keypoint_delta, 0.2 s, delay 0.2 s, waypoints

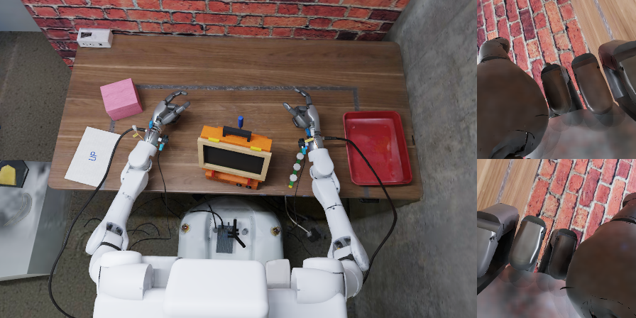R 203 1146 621, -80 -18 58, -47 -42 -78, 94, tips -33 -105 249, -34 -216 249, -3 -137 150, 18 -140 143, 34 -152 127. L -187 1158 626, 93 -15 33, -23 46 86, 52, tips -50 136 240, -51 198 239, -19 146 142, 0 150 132, 19 159 122. Camera 1306, 1 95 32, 100 -1 0

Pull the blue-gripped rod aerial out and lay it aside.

R493490445491497493497503487 L514473505519508469505520451
